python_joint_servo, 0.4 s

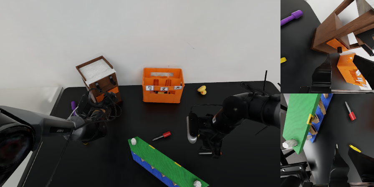R joints 25 91 -47 10 46 -62, 232 -160 113, -2 15 -99, 98 -19 -5, 29. L joints -25 107 -39 -41 -39 -38, 419 195 129, 87 1 -50, 41 -57 71, 67. Camera 27 36 628, 65 3 -76, -1 -100 -4
right.servo_j([0.444, 1.588, -0.822, 0.173, 0.798, -1.085])
right.gripper.move(0.029)
left.servo_j([-0.433, 1.863, -0.673, -0.711, -0.675, -0.669])
left.gripper.move(0.067)

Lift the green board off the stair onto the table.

right.servo_j([0.769, 1.523, -0.985, 0.037, 0.972, -0.450])
right.gripper.move(0.030)
left.gripper.move(0.068)
